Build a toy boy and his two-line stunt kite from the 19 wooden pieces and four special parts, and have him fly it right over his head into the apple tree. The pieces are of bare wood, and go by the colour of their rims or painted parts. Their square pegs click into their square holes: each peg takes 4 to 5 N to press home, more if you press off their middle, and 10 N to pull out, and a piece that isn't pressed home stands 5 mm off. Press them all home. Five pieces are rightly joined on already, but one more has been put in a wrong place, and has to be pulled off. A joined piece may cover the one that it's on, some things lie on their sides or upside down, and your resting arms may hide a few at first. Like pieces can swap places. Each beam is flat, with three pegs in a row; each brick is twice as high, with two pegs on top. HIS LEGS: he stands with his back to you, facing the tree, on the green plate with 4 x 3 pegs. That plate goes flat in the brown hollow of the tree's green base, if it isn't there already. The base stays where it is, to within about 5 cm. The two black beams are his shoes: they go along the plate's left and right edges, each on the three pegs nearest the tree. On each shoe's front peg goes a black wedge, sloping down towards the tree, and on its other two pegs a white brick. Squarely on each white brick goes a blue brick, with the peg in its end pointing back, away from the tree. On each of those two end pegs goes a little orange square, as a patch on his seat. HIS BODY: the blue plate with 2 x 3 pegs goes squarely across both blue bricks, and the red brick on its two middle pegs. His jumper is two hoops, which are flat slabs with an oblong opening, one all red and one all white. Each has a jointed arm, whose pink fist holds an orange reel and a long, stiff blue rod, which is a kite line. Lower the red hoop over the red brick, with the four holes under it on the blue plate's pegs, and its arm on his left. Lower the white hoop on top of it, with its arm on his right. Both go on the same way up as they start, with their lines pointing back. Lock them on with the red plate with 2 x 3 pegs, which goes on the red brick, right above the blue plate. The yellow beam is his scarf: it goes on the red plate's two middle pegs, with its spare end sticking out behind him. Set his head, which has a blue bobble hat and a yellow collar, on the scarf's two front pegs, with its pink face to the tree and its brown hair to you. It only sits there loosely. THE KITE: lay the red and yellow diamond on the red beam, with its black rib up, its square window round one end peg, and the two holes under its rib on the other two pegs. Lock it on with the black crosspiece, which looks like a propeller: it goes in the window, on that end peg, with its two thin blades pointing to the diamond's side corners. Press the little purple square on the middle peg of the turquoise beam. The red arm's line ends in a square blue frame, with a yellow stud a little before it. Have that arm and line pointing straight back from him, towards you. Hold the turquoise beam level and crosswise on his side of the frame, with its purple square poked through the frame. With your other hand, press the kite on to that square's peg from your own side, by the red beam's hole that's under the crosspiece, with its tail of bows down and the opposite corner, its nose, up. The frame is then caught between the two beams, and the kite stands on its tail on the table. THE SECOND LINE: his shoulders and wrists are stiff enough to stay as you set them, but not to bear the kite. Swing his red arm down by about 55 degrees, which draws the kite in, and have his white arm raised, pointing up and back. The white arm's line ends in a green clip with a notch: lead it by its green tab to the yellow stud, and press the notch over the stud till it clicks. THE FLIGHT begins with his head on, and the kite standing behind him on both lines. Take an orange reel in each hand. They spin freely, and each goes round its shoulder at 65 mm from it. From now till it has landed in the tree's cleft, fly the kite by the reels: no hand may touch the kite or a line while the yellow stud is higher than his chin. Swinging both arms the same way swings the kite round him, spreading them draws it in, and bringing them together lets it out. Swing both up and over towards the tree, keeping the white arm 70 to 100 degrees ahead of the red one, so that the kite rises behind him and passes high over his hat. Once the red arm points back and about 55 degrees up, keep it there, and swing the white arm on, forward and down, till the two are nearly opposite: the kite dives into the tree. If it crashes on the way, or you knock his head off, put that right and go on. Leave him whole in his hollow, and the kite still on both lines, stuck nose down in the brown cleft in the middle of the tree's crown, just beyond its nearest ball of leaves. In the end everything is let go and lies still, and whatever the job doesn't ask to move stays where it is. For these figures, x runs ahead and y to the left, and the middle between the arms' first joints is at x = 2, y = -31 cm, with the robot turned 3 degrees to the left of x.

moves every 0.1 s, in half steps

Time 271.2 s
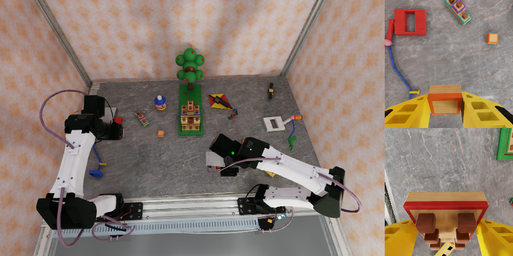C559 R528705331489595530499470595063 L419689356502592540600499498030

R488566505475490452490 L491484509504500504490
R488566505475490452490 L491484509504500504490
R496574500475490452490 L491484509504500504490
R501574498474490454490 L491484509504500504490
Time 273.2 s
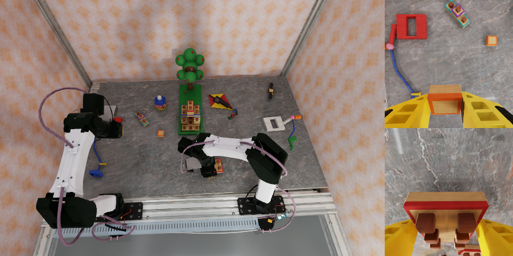C559 R517732337523597509486494599063 L419687358501591541600500497030

R553510470486496475490 L496498500
R553508470486496475490 L496498500
R553508470487496476490 L496498500
R553508470487496476490 L496500500
R553508470486496475490
R553508470486496475490
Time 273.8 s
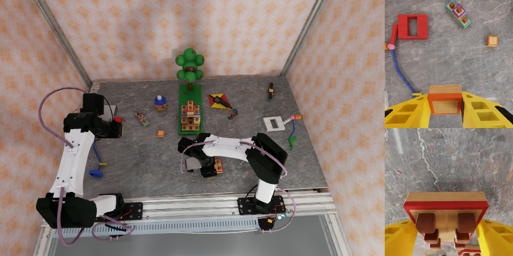C559 R517733337523597509486494599063 L418687358501591541600500498030

R553508470486496475490
R553508470486496475490
R553508470486496475490
R553508470486496475490
R550506471487498476490
R544500475490498479490
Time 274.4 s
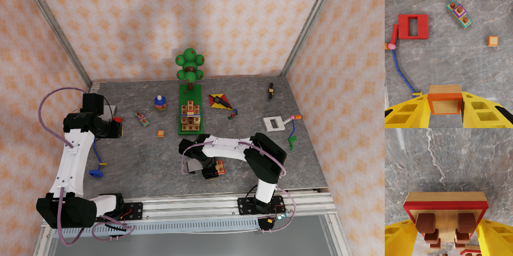C559 R520734335527596507485497599063 L418687358500591541600500498030

R537494480493498483490
R530492484494498486490
R528492485494498486490
R528492485494500486490
R528492485494500486490
R528492485494500486490
R528492485494500486490
R528492485494500486490
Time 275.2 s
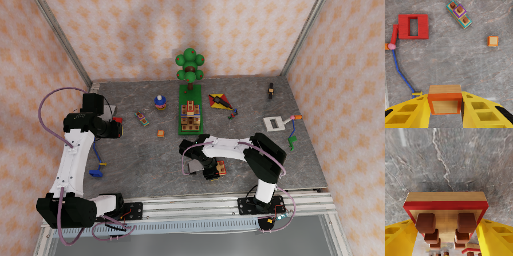C559 R521734335529595506484499599063 L418687358500591541600501498030

R524494487495500488490
R518494491497500492490
R512496495
R508496497
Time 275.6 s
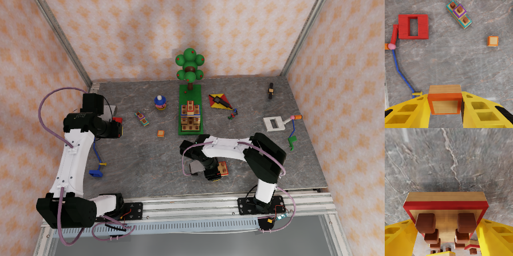C559 R523734333532595504484501599063 L418687358500591541600501498030

R506498496
R506498496
R506498496
R506498496
R506498496
R505498498
R505498498
R504498500
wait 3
R502504501
R502508501
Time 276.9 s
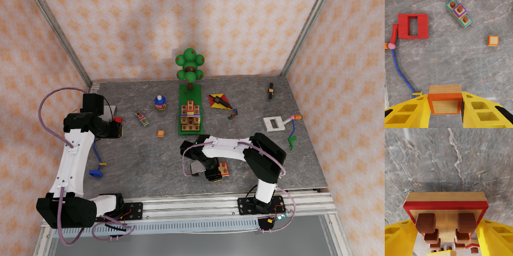C559 R524734333534594503484502599063 L418688358500591541600500498030

R501514503
R497516505
R494520508
R488524510
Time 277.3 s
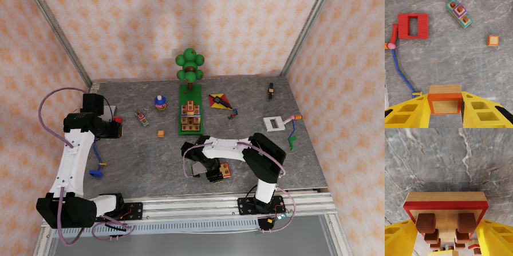C559 R526735332536593502484503599063 L418688358500591541600500498030

R486520511504500504490
R486514511504500504490
R483510512505500507490
R485508513505500507490
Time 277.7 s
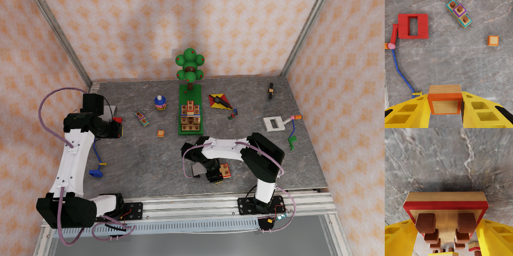C559 R526736332536593502484504599063 L418688358500591541600500498030

R486508511505500507490
R486508511506500505490
R486508511504500504490
R486508511506500505490
R486508511506500505490
R486506511506500505490
R485506513506500505490
R487506513505500507490
R487506513505500507490
R493504505503500504525
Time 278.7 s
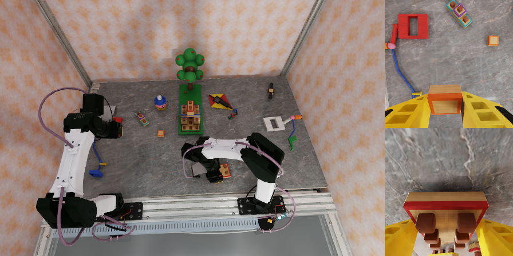C559 R526737332536593502484504599063 L418688358500591541600501498030

R499500497500500500525
R499500497500500500522
hold
R492472503503500504500
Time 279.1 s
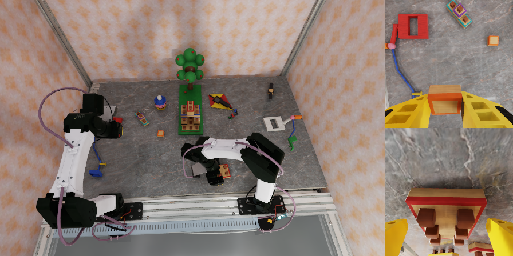C559 R526737332536593502484504599087 L418688358500591541600501498030

R481444506505500507500
R478436509506500510500
R466426514509504513500
R469422513509506513500
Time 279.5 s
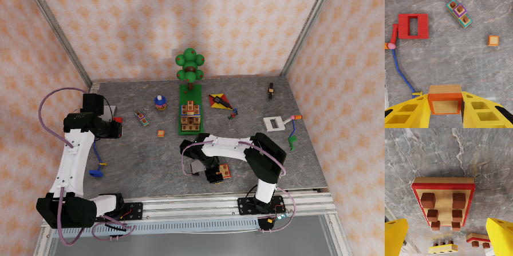C559 R524730333535593502486503599087 L418688358500591541600501498030

R462432526515516514474
R457444537521524517474
R454456548526532520487
R454462557529536519500
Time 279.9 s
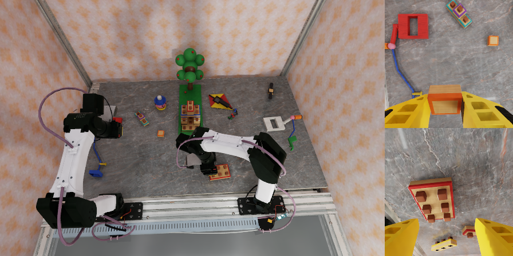C559 R518723337530595507496494600062 L418688358500591541600501498030

R453464564530540521500
R454466569530542521500
R455466572530544521500
R454464575530544524500
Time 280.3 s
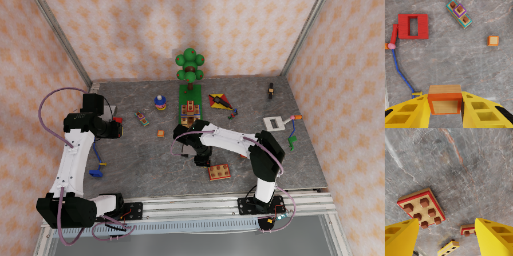C559 R513718345523596513516483597062 L418688358500591541600501498030

R454462575531544527500
R455460578531544527500
R452458579533544528500 L508510502498512508490
R450456582534544530500 L517520506496522518490
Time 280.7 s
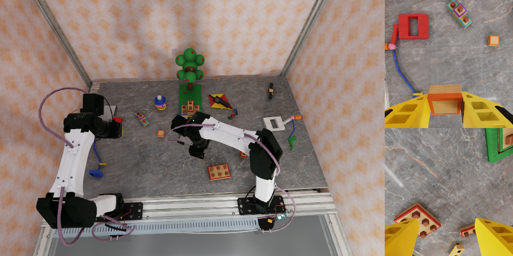C559 R508713353518596520537475589062 L418688358500591541600502496031

R455454582534544530500 L523528507493530528490
R455452585535546533500 L529532510493536532490
R454454589534546535500 L526536511492536534490
R451456590536546536500 L523538512491536536490
